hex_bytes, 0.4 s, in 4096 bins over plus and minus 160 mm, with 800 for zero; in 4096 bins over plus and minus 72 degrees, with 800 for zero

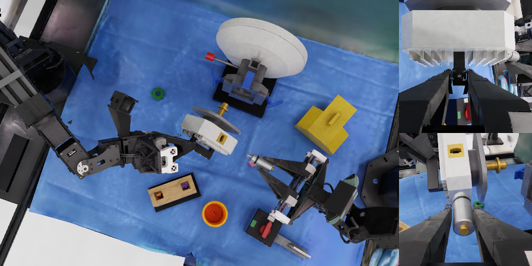R 134 707 81, -83 -1 56, 56 1 83, 17. L -19 701 120, 88 42 24, 48 -80 -36, 12. Camera 911, 0 98 20, 100 0 0

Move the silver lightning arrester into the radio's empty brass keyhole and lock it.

80F7CB80D78D7E9806FFF83A86B8209C07B89AFFFF
